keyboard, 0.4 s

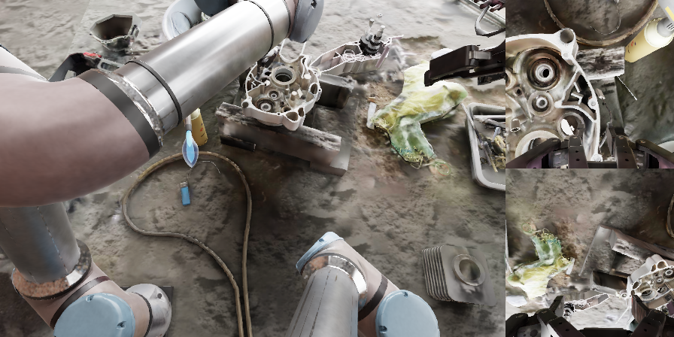R 337 307 312, -2 87 49, -100 -1 -3, 88. L 7 517 558, 0 100 0, -89 0 45, 32. Camera 744, 1 91 42, 100 -1 0

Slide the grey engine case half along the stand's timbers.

L> f2 x1
